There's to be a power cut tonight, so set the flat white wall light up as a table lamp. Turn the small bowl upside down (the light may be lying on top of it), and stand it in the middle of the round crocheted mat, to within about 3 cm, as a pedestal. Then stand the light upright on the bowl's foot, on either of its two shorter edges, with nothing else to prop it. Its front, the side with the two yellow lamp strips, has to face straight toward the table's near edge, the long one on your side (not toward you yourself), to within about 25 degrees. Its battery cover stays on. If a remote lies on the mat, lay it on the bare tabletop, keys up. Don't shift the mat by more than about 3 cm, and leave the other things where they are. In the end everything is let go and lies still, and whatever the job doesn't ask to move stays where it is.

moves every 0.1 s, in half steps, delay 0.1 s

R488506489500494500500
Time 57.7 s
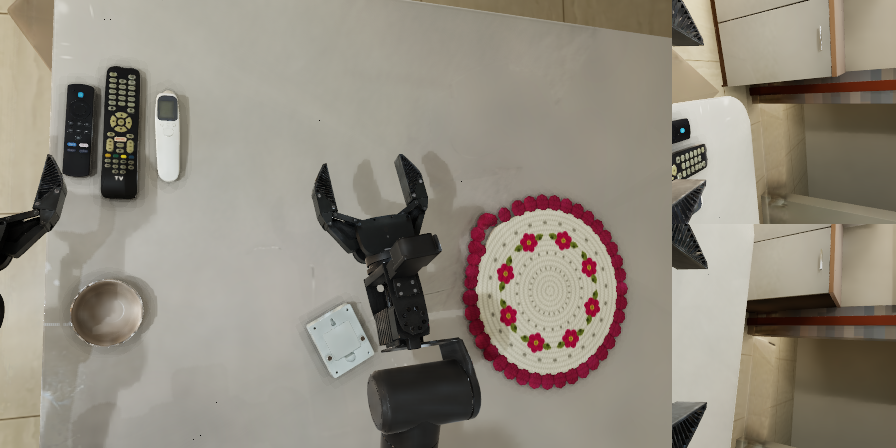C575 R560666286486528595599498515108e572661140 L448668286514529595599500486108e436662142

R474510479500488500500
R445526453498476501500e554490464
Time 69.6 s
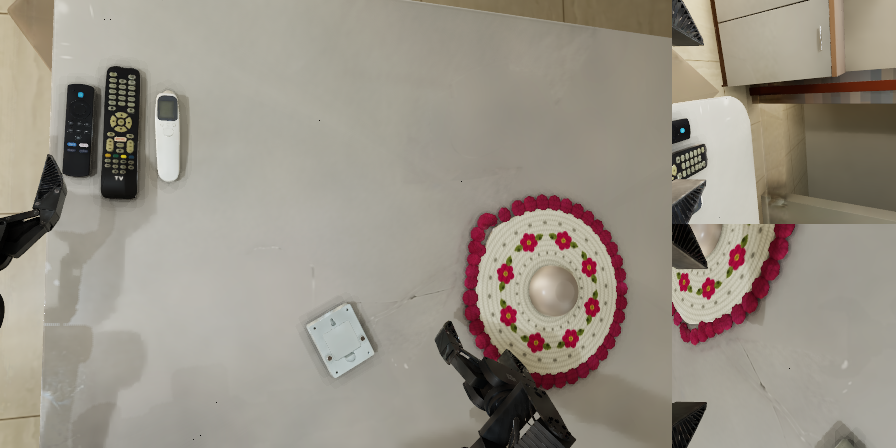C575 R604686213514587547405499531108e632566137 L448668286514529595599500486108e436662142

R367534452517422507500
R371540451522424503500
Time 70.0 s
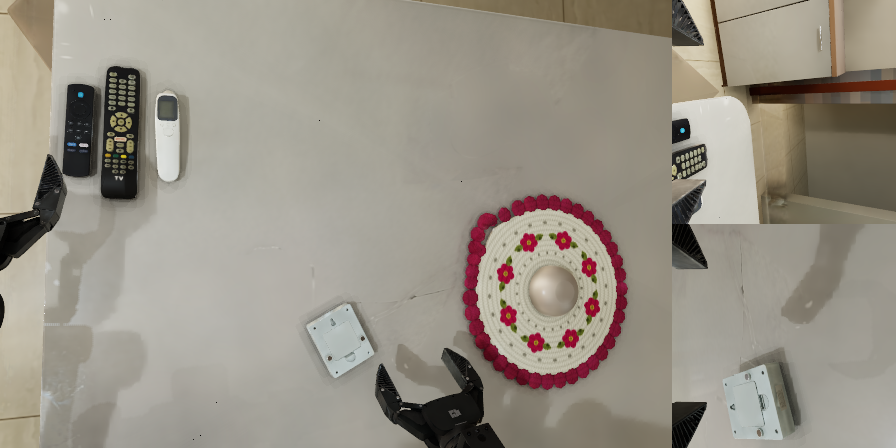C575 R577692206481577561404498474108e634573139 L448668286514529595599500486108e436662142

R423538470518460503500
R452528480509476501500
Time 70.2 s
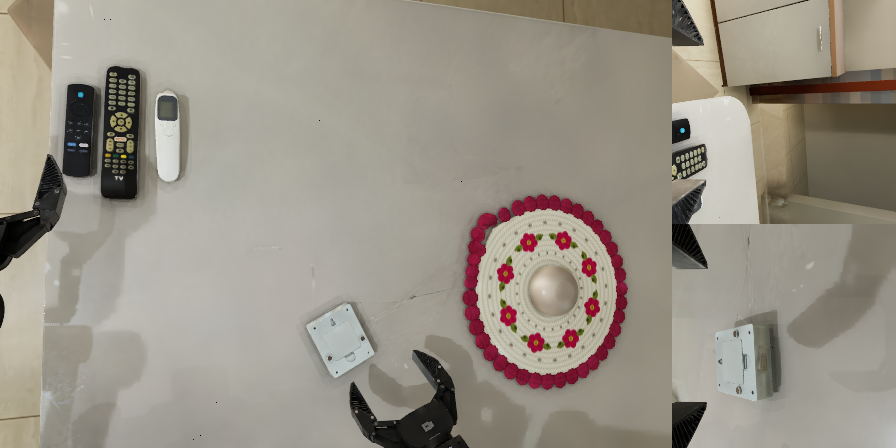C575 R568696203470572563409499458108e635579140 L448668286514529595599500486108e436662142

R478512490504490501500
R494504496
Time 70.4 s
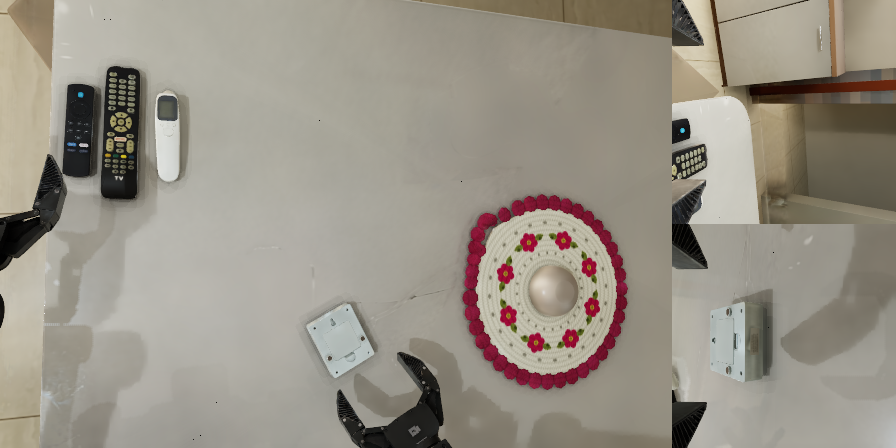C575 R566697202467571563411500454108e635582140 L448668286514529595599500486108e436662142

hold
hold
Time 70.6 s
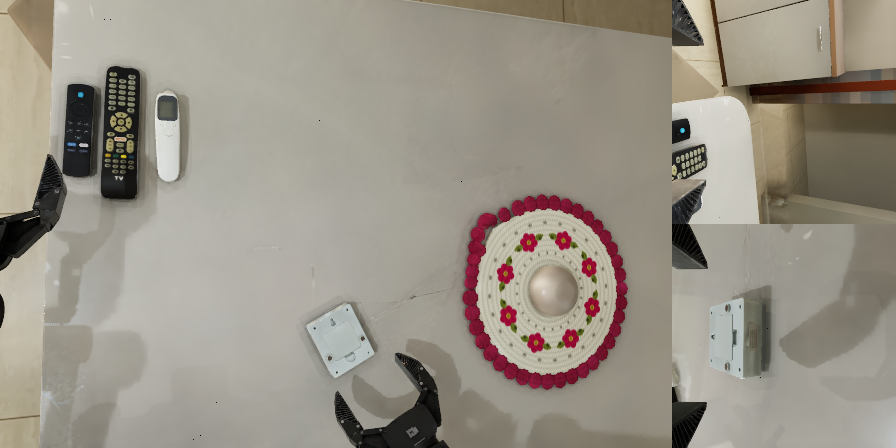C575 R566697202467570563411500454108e635582140 L448668286514529595599500486108e436662142

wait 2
R499510509
R495520516
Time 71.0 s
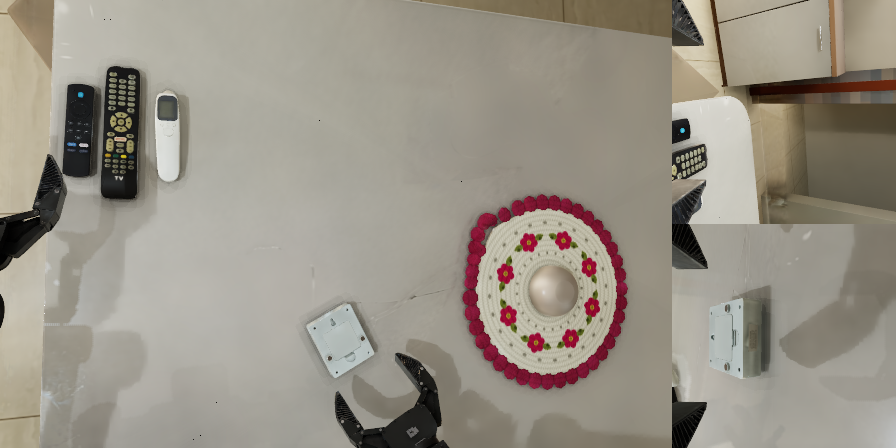C575 R566698202468571563411500454108e635583140 L448668286514529595599500486108e436662142

R486534534
R481544546500502500500
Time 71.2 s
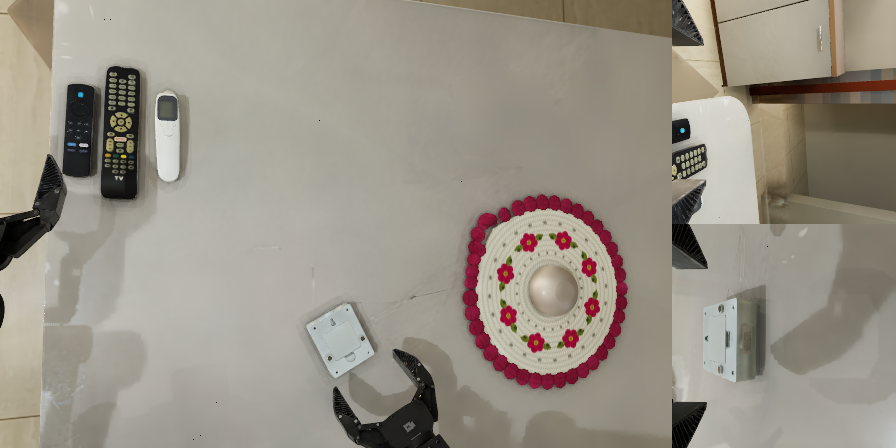C575 R565702204468571562411500454108e635588141 L448668286514529595599500486108e436662142

R480542548
R481536544
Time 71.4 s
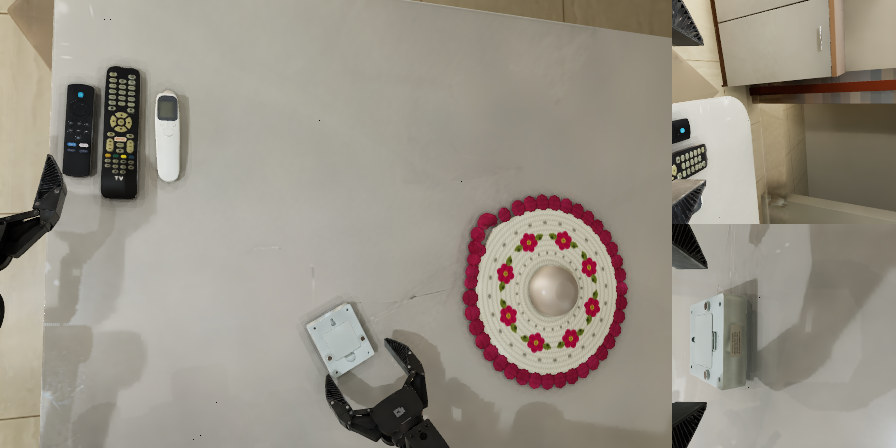C575 R563705207468571563411500455108e635593142 L448668286514529595599500486108e436662142

R486524530
R490514520
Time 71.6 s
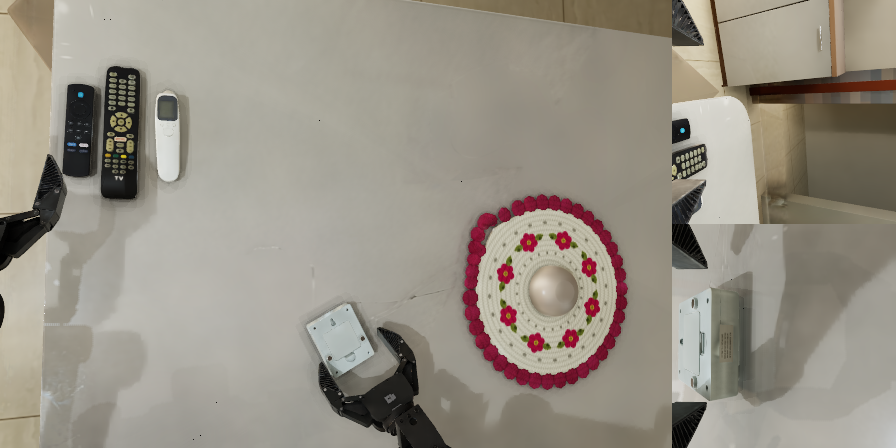C575 R562709212468571563411500455108e634599143 L448668286514529595599500486108e436662142

R497506509501502502462
R497500505501502502462
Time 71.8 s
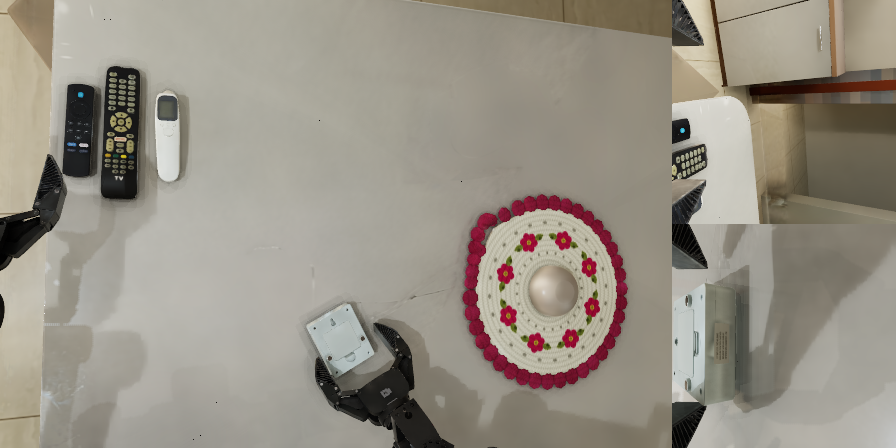C575 R561710213468571563411500455104e633601143 L448668286514529595599500486108e436662142

R500498500500500500467
R500500500500500500484
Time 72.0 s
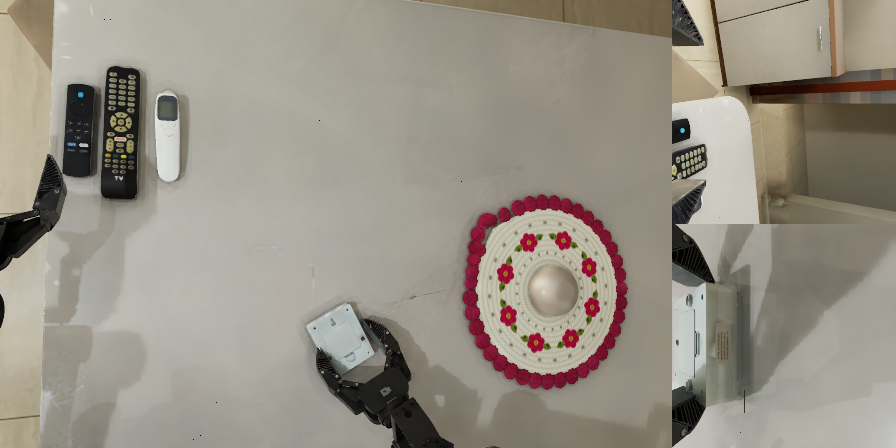C575 R561710213468570563410500455081e633601143 L448668286514529595599500486108e436662142

R500500500500500500490
R500500500500500500490
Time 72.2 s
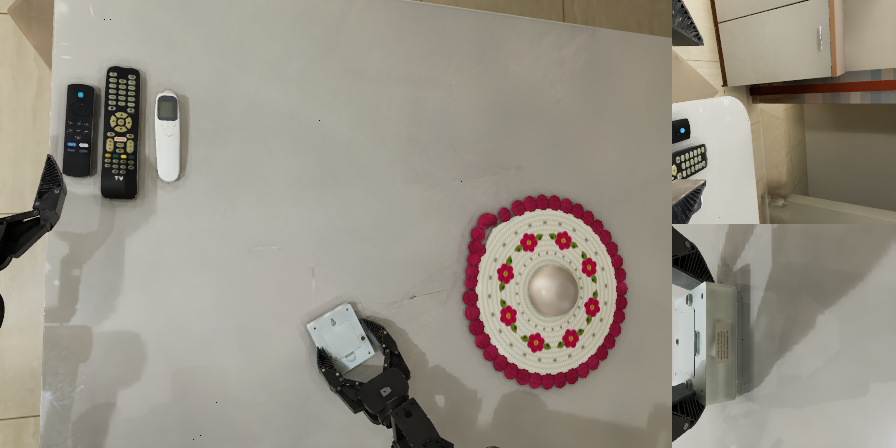C575 R561710213468571563410500455081e633600143 L448668286514529595599500486108e436662142

R500488500500500500490
R500476500
R502450506489506510490
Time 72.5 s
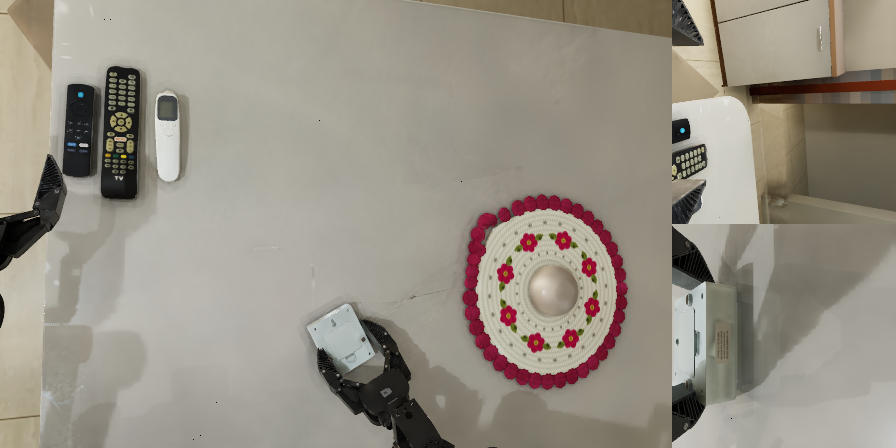C575 R561709212468571563410500455081e634599143 L448668286514529595599500486108e436662142

R504432511479512519490
R508420525467518529490
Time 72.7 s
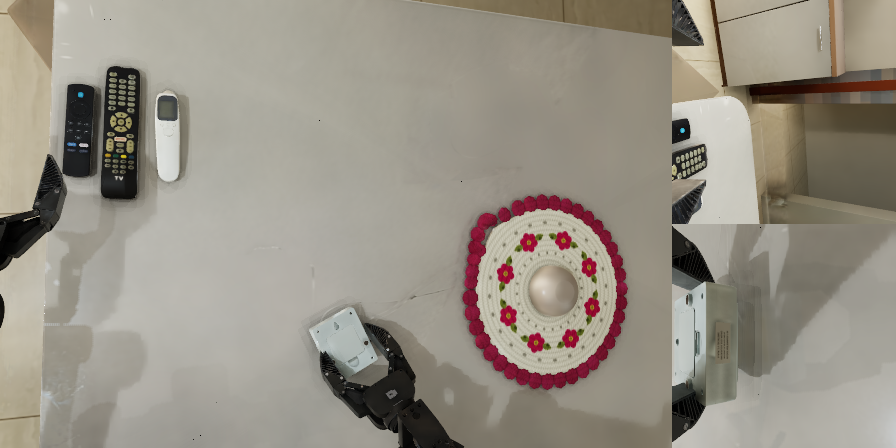C575 R562702212466574558409489461081e634592143 L448668286514529595599500486108e436662142

R509426527453524538490
R513430540445532539490
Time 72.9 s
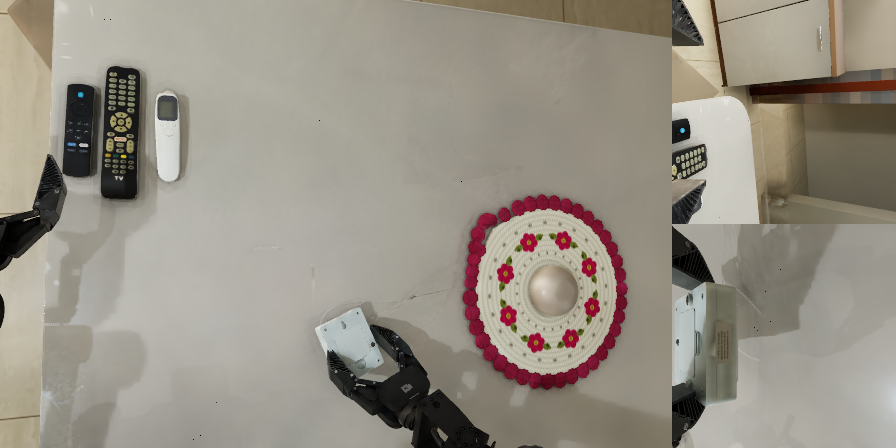C575 R562698212461578549408474470081e635587143 L448668286514529595599500486108e436662142

R516438543441536538490
R515446548438538535490
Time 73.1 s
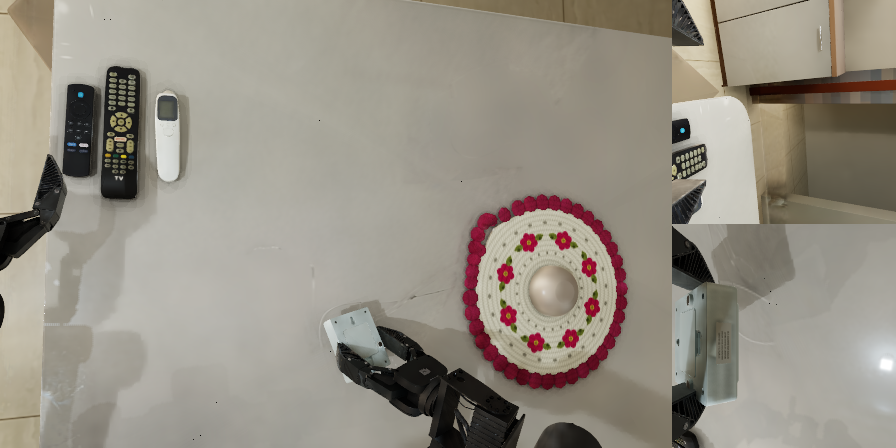C575 R563692213455582535411456490081e635585143 L448668286514529595599500486108e436662142

R515460546434538530490
R513476546430540525490
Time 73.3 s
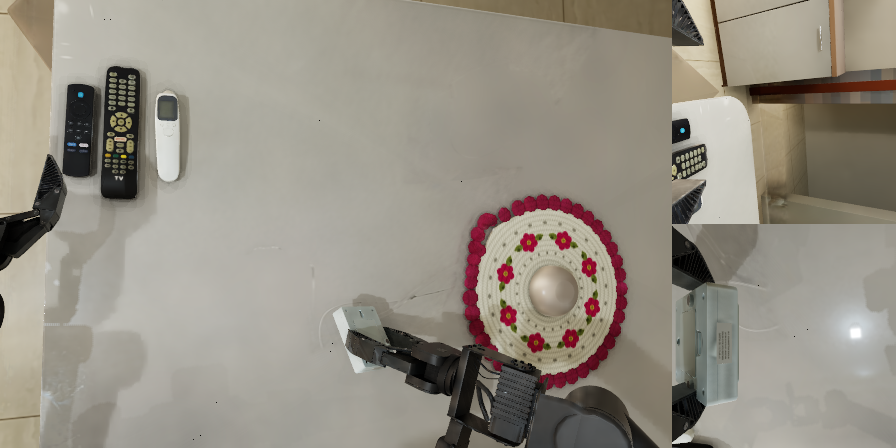C575 R565687216448584516419446521081e634593148 L448668286514529595599500486108e436662142

R512490543426540519490
R509508541426540511490
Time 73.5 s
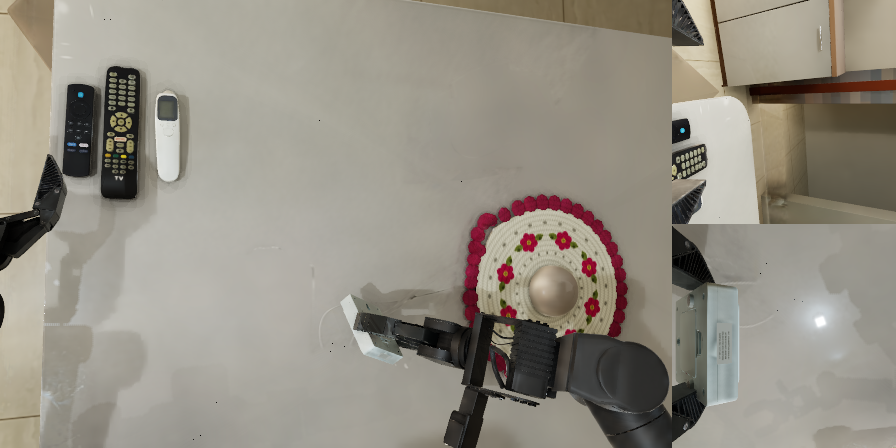C575 R566686219444583500427451548081e631603154 L448668286514529595599500486108e436662142

R509520535424538505490
R507532529425536501490
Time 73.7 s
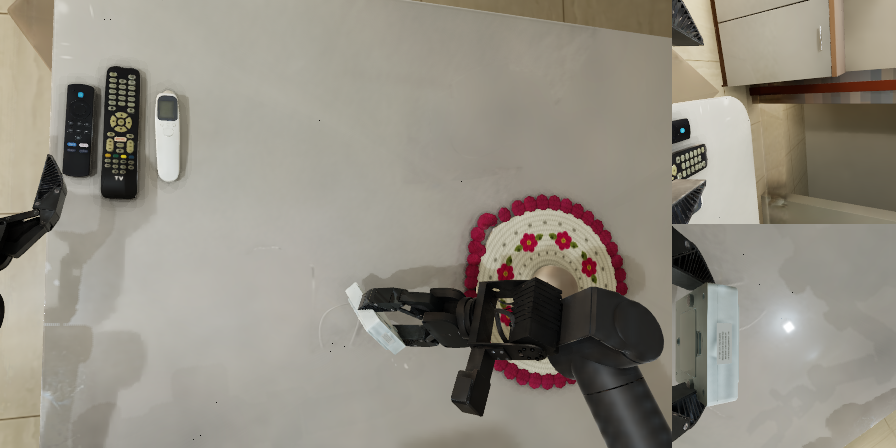C575 R567687222442581488434462565081e627610159 L448668286514529595599500486108e436662142

R507538527430532497490
R502530520451522497490
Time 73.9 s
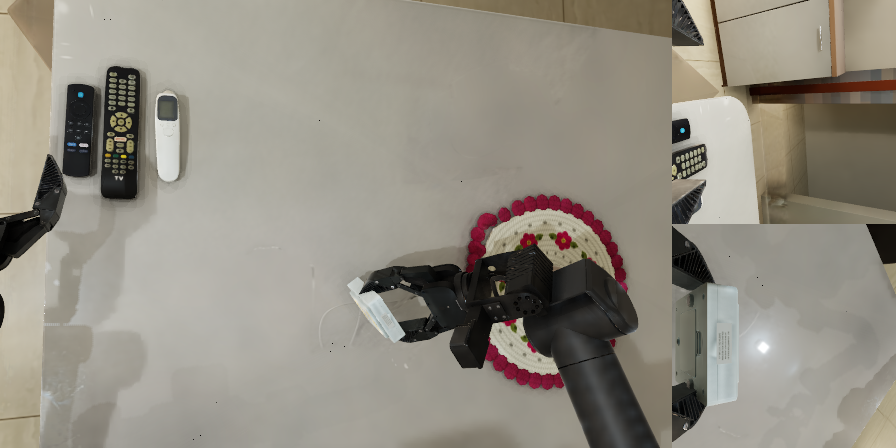C575 R569692224440574470445489583081e621618167 L448668286514529595599500486108e436662142

R499518517470514499490
R501506510487506500490
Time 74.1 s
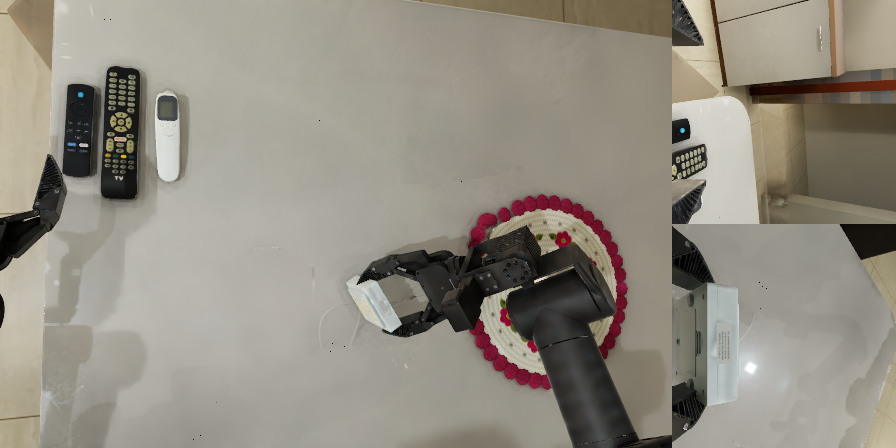C575 R569694225439572466448497586081e618621170 L448668286514529595599500486108e436662142

R498502507
R499498504
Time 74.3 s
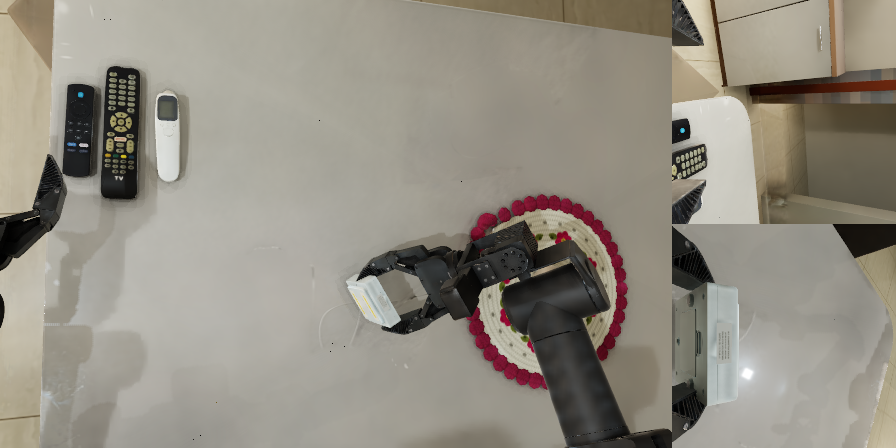C575 R569695226439571465450500587081e616622172 L448668286514529595599500486108e436662142

hold
hold
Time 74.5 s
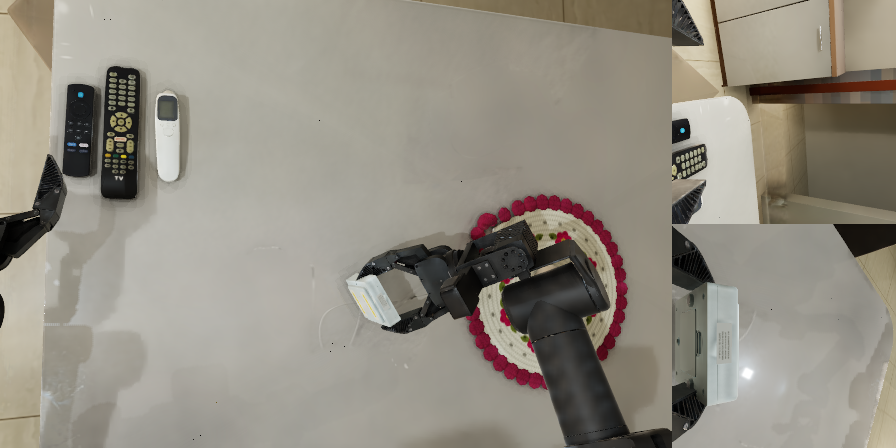C575 R569695227439571465450500587081e616622172 L448668286514529595599500486108e436662142

hold
R500506500
R500512500
R500524500
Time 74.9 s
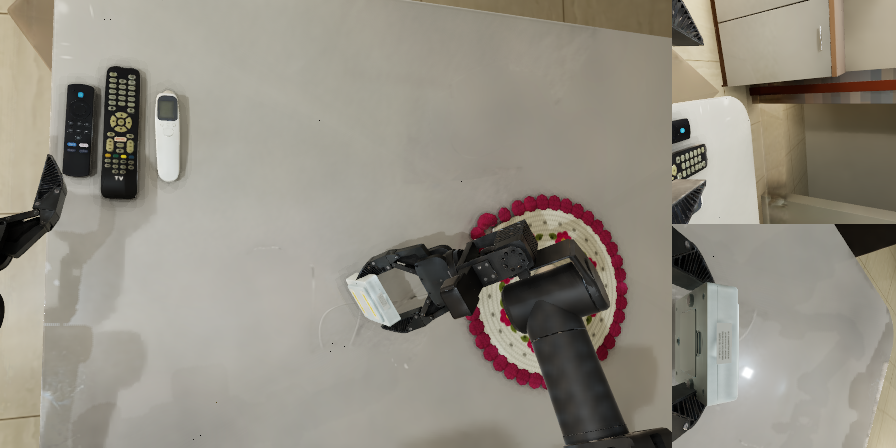C575 R569695227439571465450500587081e615622173 L448668286514529595599500486108e436662142

R500532500498500501490
R499530498
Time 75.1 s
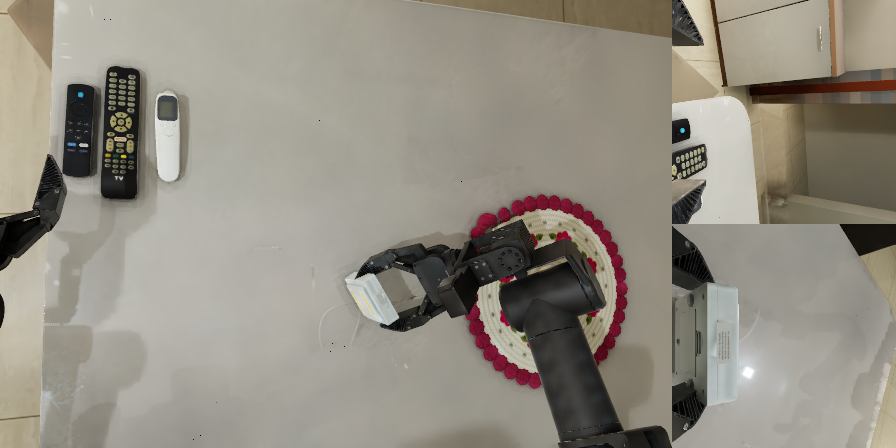C575 R569698227439571465450500586081e614623173 L448668286514529595599500486108e436662142

R499524498
R499516498
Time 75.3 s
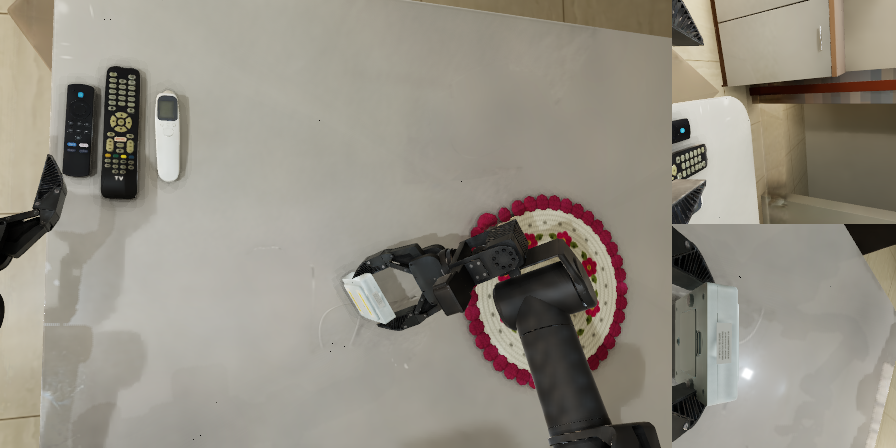C575 R569701227438570464450500586081e612625175 L448668286514529595599500486108e436662142

R499510498e499492509
R500504500500502500528e501488510
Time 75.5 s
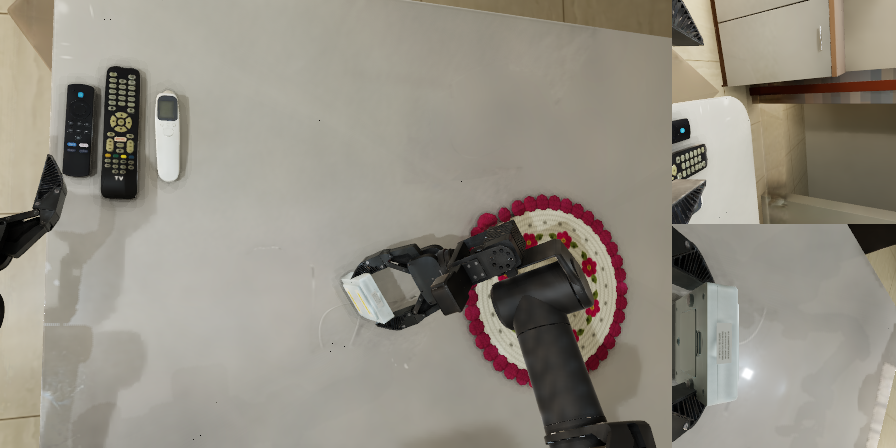C575 R568701227438570465450499587081e611625175 L448668286514529595599500486108e436662142

R506506498499500498528
R504502499497500499523
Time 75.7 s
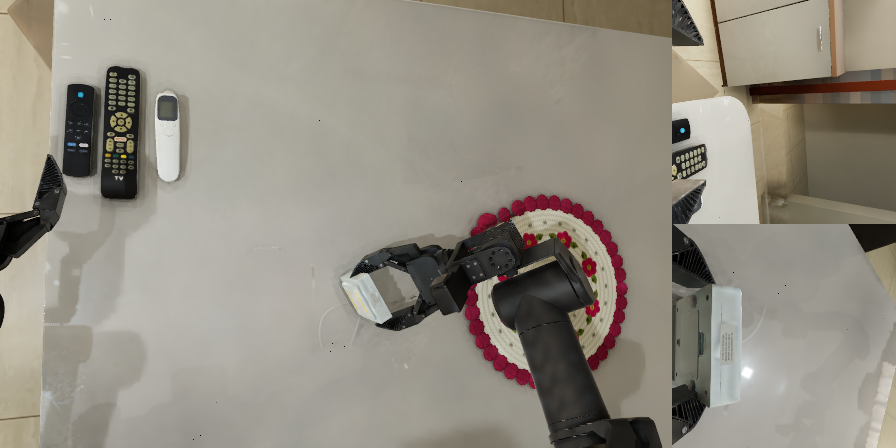C575 R569702227438570465450500587092e611624176 L448668286514529595599500486108e436662142

R500500500500500500510
hold
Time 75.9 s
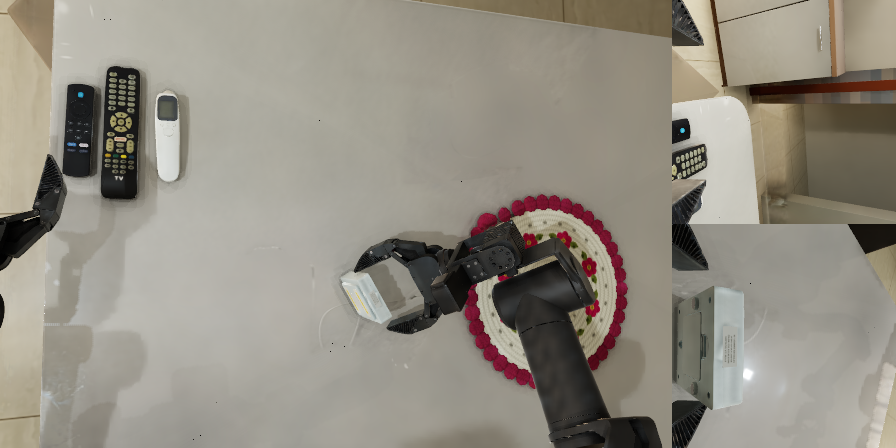C575 R569702227438570464450500587108e611624176 L448668286514529595599500486108e436662142

hold
hold
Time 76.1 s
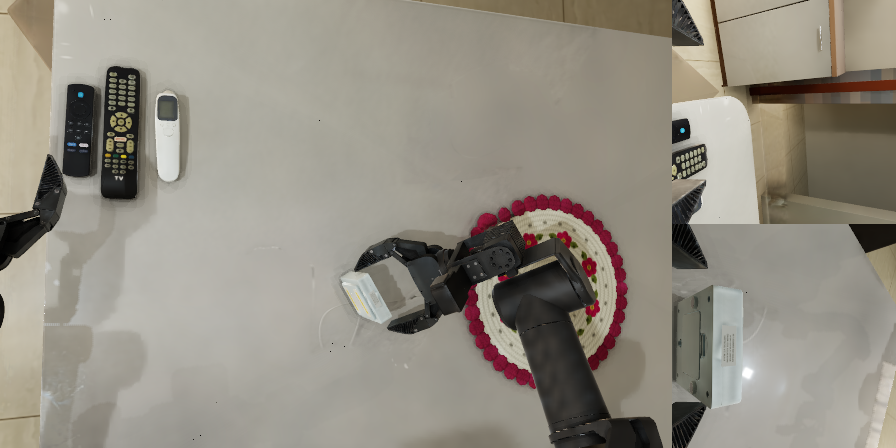C575 R569702227438570465450500587108e611624176 L448668286514529595599500486108e436662142

hold
R502502499503500495500
R502502499505500490500
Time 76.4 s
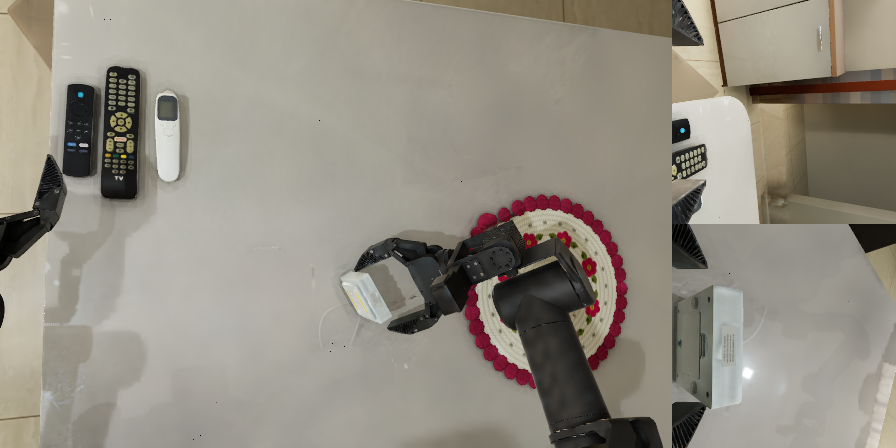C575 R569702227439571465450500587108e612624175 L448668286514529595599500486108e436662142

R504498501513500475500
R505498503521500462500
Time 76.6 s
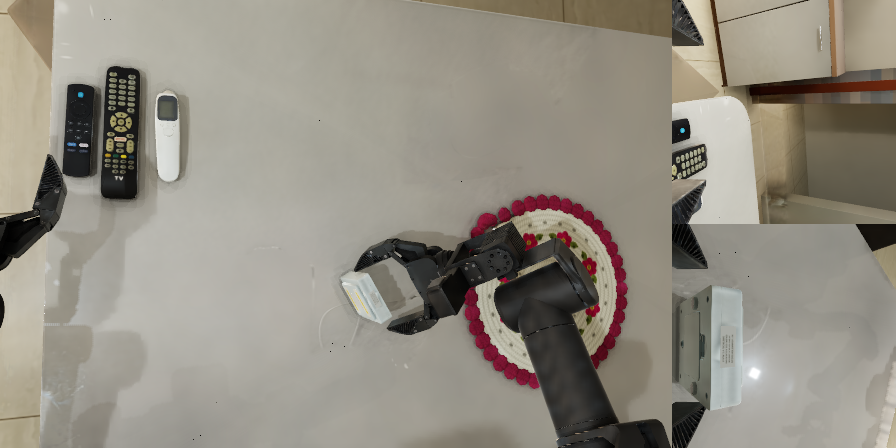C575 R569703227443575467451501587108e615621174 L448668286514529595599500486108e436662142

R505490503531496452500
R503492501534496443500
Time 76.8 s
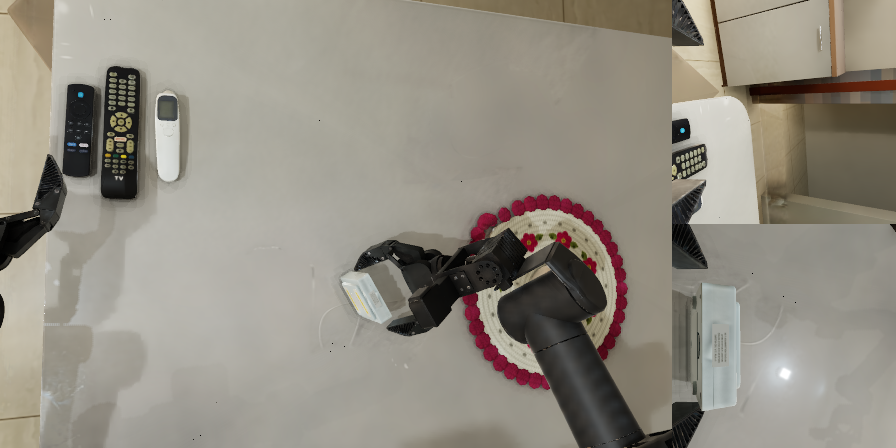C575 R571703228460589476451501587108e622614168 L448668286514529595599500486108e436662142

R500488500537496438500
R496488499539494437500
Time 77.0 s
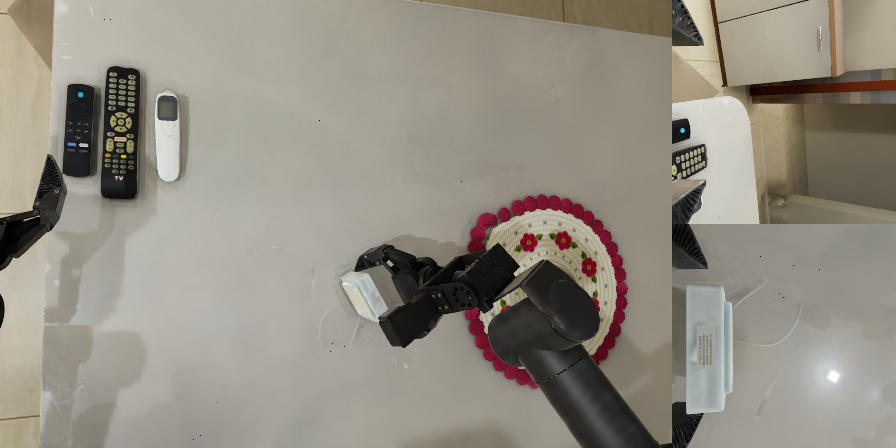C575 R573703228477596485452502587108e625611166 L448668286514529595599500486108e436662142

R491488499537494444500
R486492496533496452500
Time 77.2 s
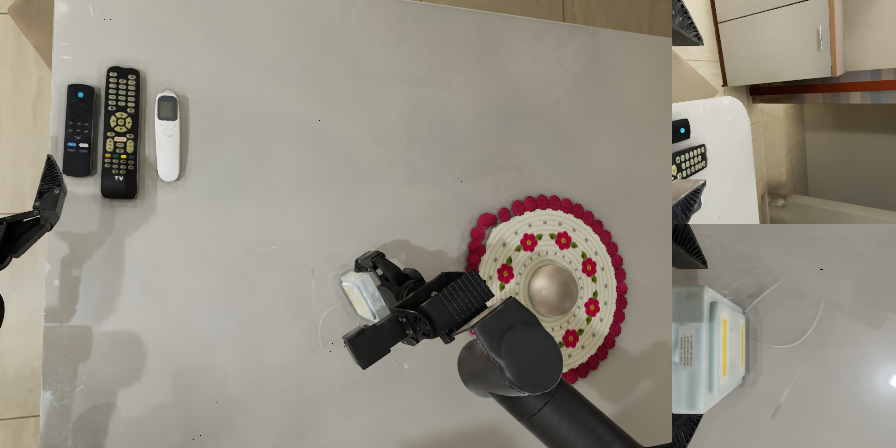C575 R574702229506600502451501587108e625611165 L448668286514529595599500486108e436662142

R486496496521498468500
R485500492511498482500
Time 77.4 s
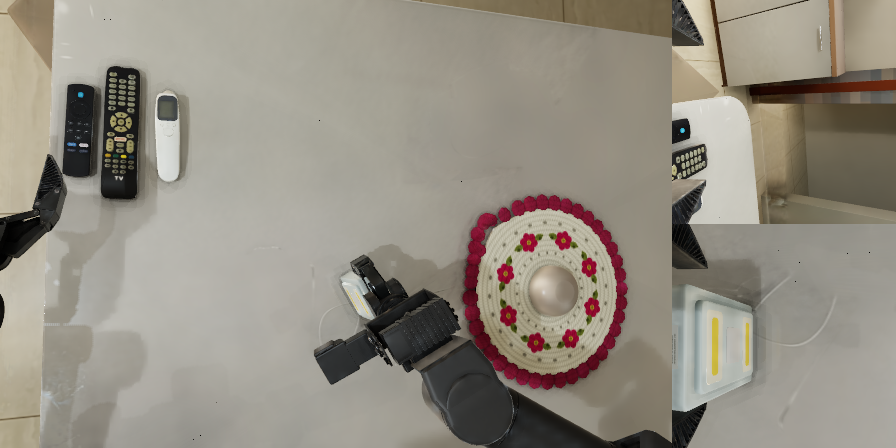C575 R573702229519598510450501587108e623613167 L448668286514529595599500486108e436662142

R496498499506498492500
R491498499
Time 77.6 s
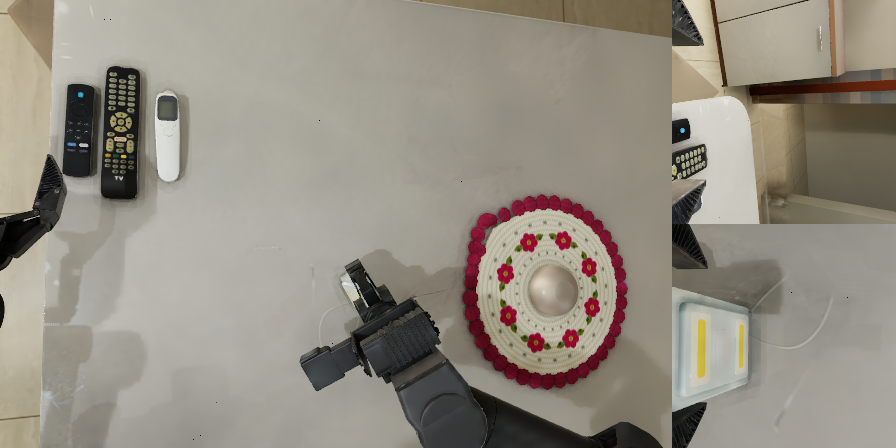C575 R573702229523597512450501587108e622615167 L448668286514529595599500486108e436662142

R497496503
R497496503
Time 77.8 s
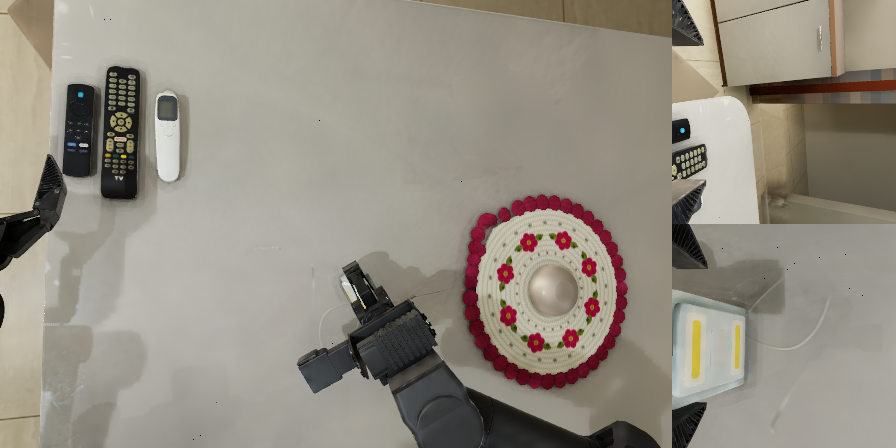C575 R573702228523597512450501586108e622615168 L448668286514529595599500486108e436662142

R497496503
R497496503
R499496504
hold
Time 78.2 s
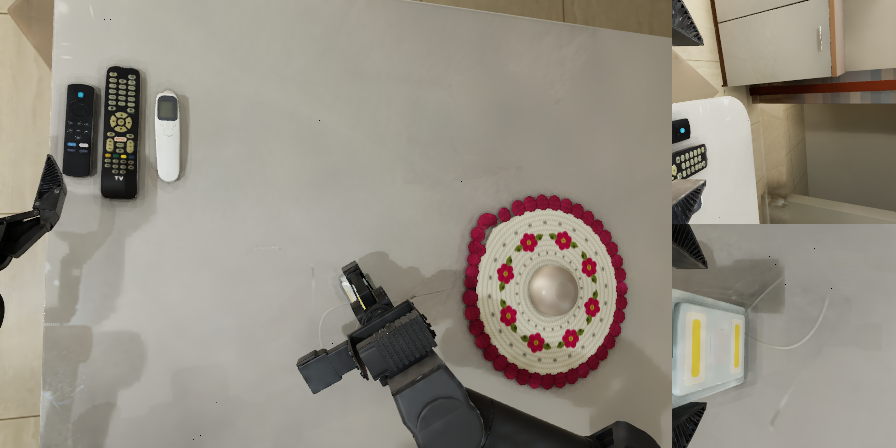C575 R573702229523597512450501586108e622615168 L448668286514529595599500486108e436662142

hold
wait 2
R500500500500500500463
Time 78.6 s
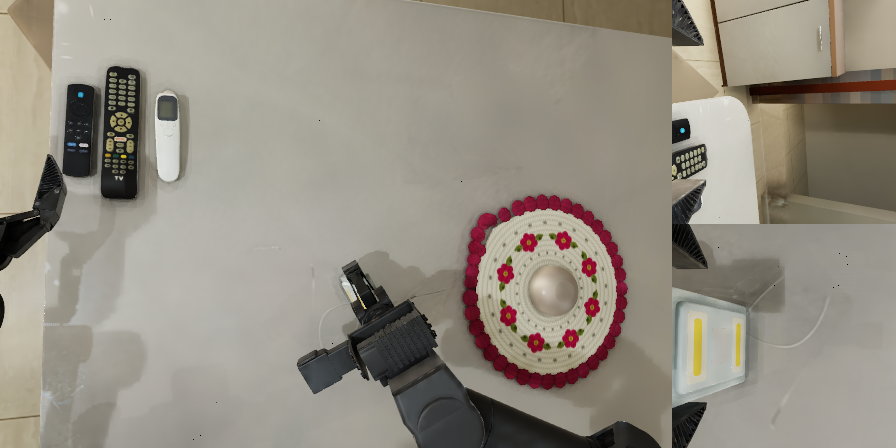C575 R573702229523597513450501586108e622615168 L448668286514529595599500486108e436662142

R500500500500500500463
R500500500500500500468
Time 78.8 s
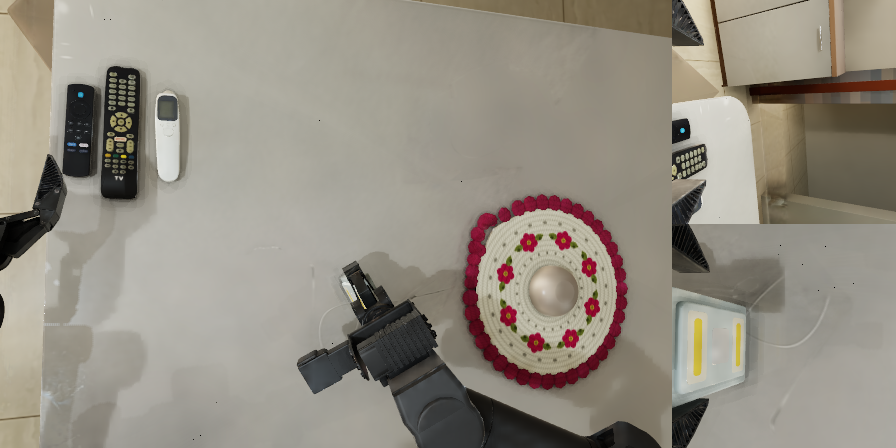C575 R573702229523597513450501586087e622615168 L448668286514529595599500486108e436662142

R500500500500500500484
R500500500500500500490
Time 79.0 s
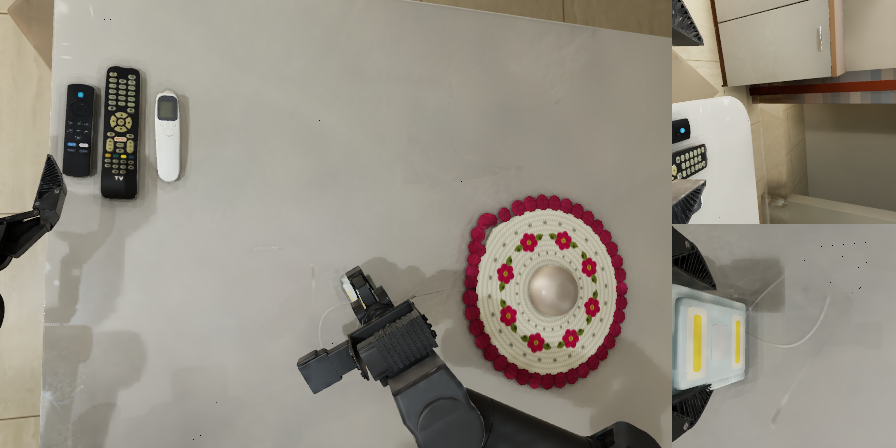C575 R573702229523597513450500586081e622615168 L448668286514529595599500486108e436662142

R500500500500500500490
R502488499500500500490
R504476499
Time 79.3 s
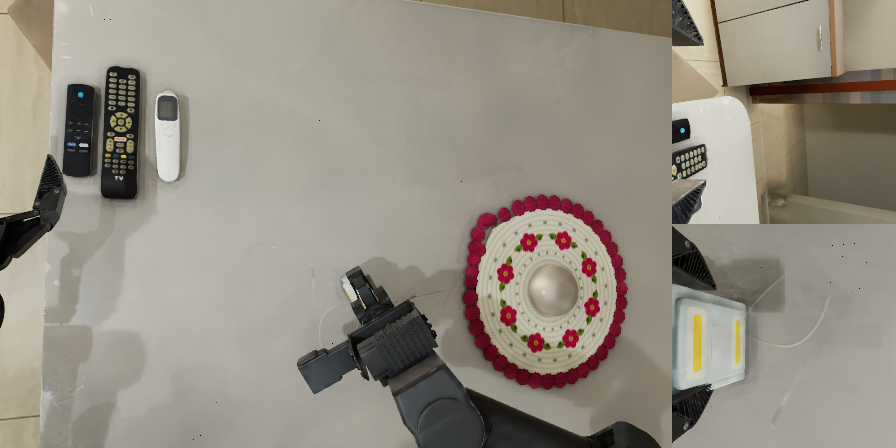C575 R573701229523597513450500586082e623614167 L448668286514529595599500486108e436662142

R526452502500492500490
R549436501501484502490
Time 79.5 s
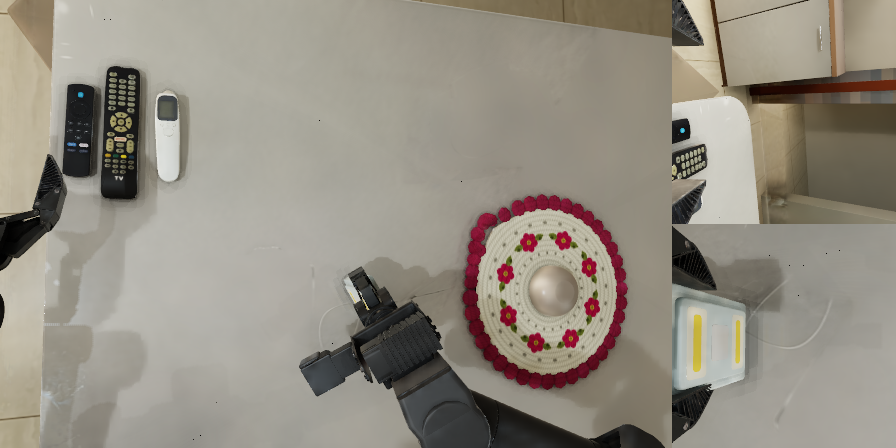C575 R574698228522597512447501585082e625611165 L448668286514529595599500486108e436662142

R592430506501476502490
R617434504500468500490
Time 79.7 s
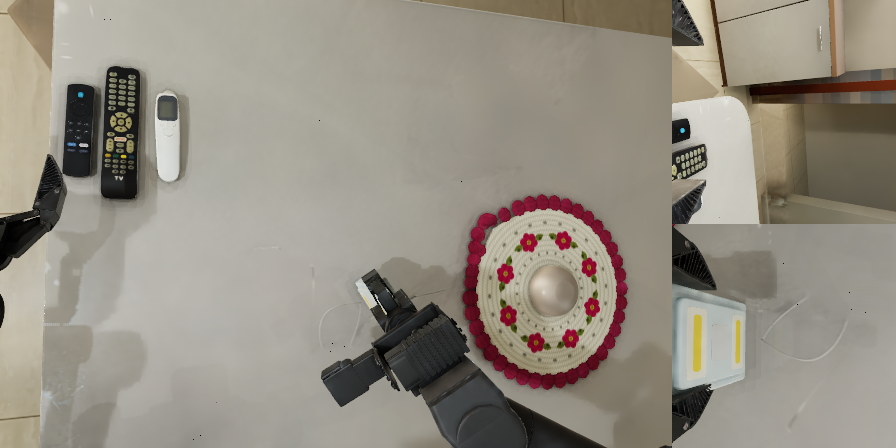C575 R581691228519597514439501579082e629603159 L448668286514529595599500486108e436662142

R641442507500466500490
R647450505500464500490
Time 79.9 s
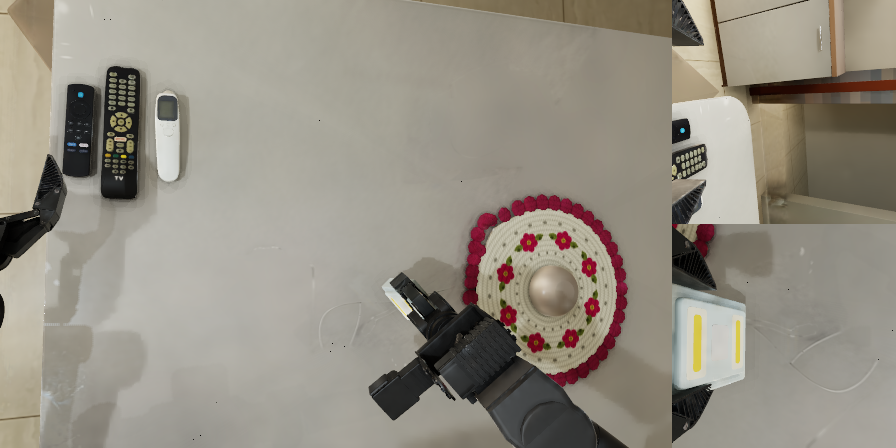C575 R594686228516597516428500570082e633594151 L448668286514529595599500486108e436662142

R653458505501466497490
R650464504502464499490
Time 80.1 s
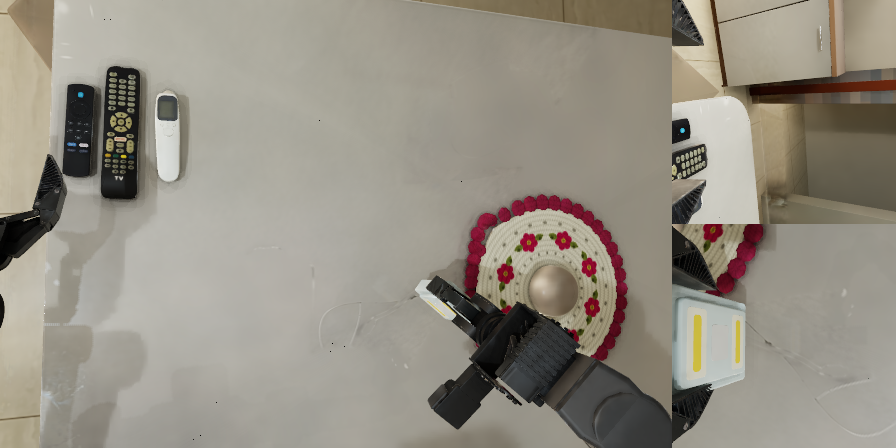C575 R605683228514597518421500561082e634589147 L448668286514529595599500486108e436662142

R650476502500462500490
R652482502501464497490
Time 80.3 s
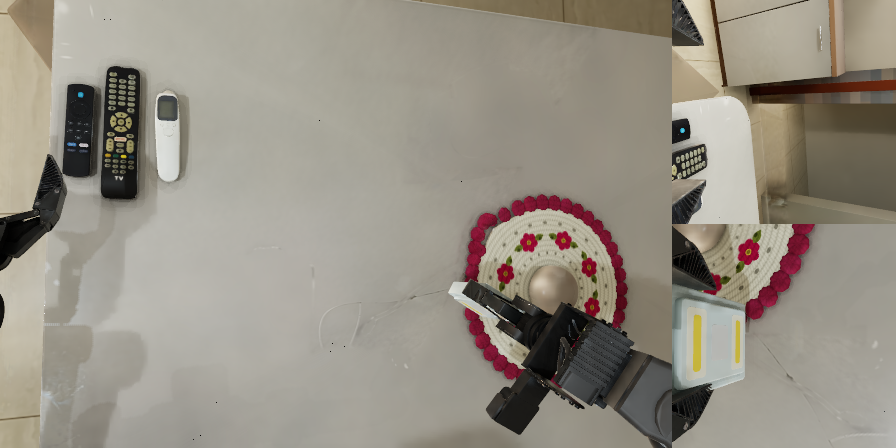C575 R623680228510597520411500545081e635585144 L448668286514529595599500486108e436662142

R640490503502466499490
R630496505502468499490
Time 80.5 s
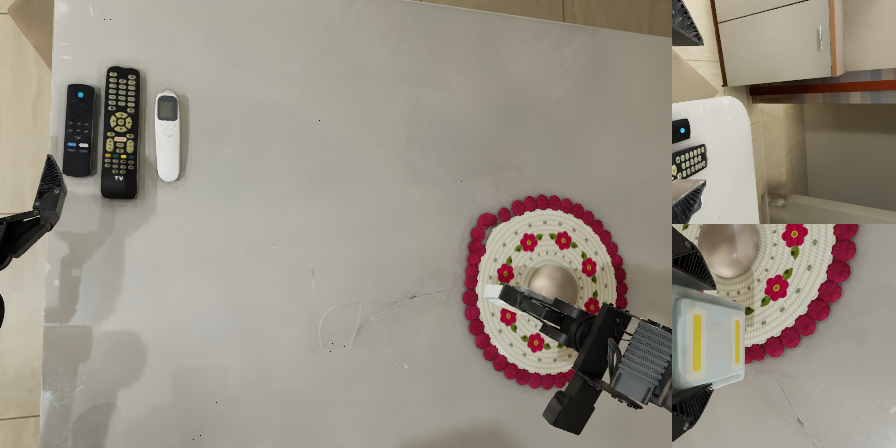C575 R638679227507597522405500532081e635586145 L448668286514529595599500486108e436662142

R615504505502470499490
R604508504503472501490
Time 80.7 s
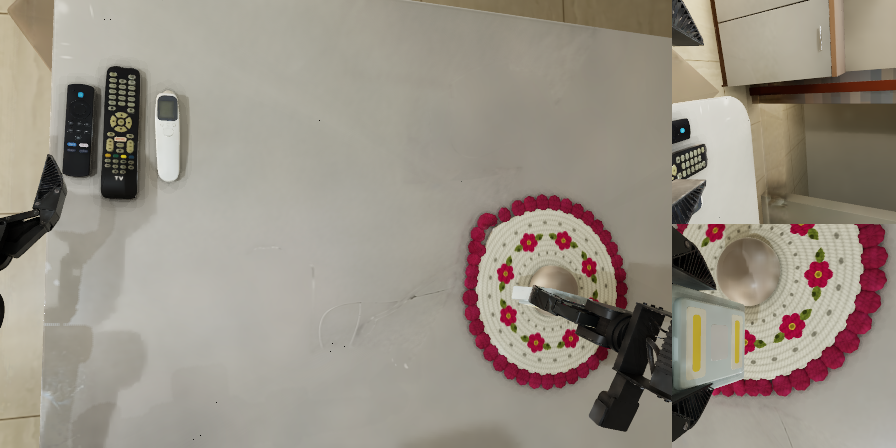C575 R648679227506597523403500523081e634586147 L448668286514529595599500486108e436662142

R595514503503472501490
R595520501504472499490
